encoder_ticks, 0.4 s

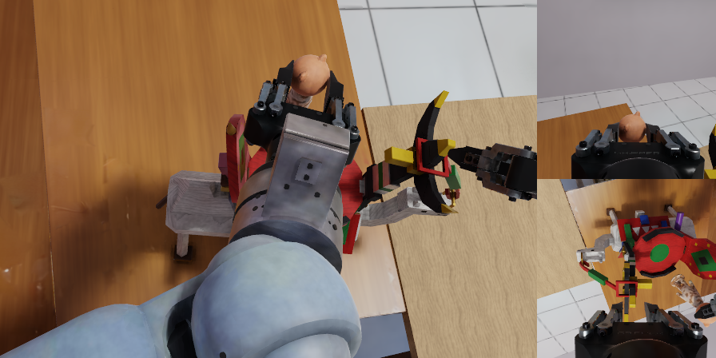R joints 72 48 -89 119 -4 0 -54, 491 -58 380, 52 20 -83, 9 95 29, 30. L joints -2 -40 32 -123 -103 29 -61, 581 83 374, 84 -25 -48, -27 -96 2, 36. Camera 294 213 872, 34 -16 -93, -6 -99 14
2864,2600,1035,3401,2004,2052,1436,30,2023,1588,2410,650,879,2380,1354,36

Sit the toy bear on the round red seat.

2864,2600,1035,3401,2004,2052,1436,30,2037,1656,2455,580,924,2386,1466,0
